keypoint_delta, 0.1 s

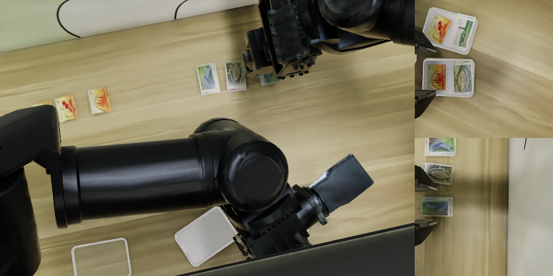R 95 863 270, -1 100 6, 98 0 21, 38. L 83 860 21, 0 100 0, 56 0 -83, 49. Camera 897, 0 98 18, 100 0 0

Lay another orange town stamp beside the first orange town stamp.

R500491502503500503494501500 L507501496501500498501500499
